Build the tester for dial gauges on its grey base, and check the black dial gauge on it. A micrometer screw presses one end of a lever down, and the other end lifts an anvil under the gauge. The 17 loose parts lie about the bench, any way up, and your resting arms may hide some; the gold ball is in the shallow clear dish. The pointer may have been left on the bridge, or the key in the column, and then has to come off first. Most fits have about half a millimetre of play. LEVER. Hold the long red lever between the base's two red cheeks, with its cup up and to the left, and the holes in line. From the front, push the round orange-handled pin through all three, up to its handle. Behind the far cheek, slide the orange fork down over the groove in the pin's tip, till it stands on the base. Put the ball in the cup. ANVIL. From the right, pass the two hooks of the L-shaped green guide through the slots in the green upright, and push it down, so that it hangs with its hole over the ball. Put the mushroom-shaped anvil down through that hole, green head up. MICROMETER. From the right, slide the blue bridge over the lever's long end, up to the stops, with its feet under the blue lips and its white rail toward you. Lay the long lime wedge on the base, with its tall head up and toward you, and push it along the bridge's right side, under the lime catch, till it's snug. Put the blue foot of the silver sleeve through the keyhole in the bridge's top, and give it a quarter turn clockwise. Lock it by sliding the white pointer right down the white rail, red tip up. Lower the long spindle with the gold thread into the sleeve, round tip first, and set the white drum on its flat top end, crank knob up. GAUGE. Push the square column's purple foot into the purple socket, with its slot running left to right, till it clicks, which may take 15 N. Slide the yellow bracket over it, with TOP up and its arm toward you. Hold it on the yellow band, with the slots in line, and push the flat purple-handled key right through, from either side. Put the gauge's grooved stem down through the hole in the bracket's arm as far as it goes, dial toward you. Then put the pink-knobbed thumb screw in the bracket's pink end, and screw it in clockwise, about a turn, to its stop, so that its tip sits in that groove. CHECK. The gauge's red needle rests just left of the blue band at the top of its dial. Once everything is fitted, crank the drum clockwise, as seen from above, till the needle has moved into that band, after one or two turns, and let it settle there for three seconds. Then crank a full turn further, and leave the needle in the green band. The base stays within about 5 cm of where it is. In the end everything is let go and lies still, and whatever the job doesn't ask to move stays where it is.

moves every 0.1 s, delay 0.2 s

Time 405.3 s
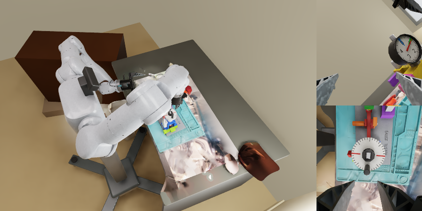C555 R517723394500600500590500543031e489619333 L481726450597476499515564425082e373683478

hold
hold
hold
hold
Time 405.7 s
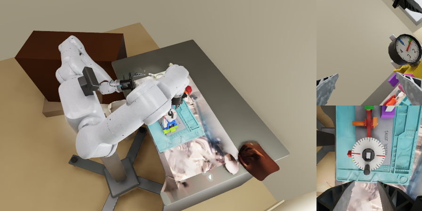C555 R517723394500600500590500543031e489619333 L481726450597476499515564425082e373683478

hold
hold
hold
hold
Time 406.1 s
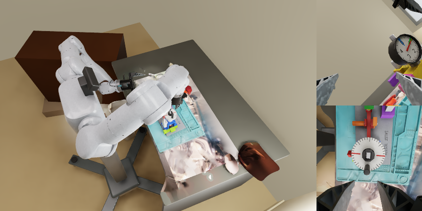C555 R517723394500600500590500543031e489619333 L481726450597476499515564425082e373683478

done
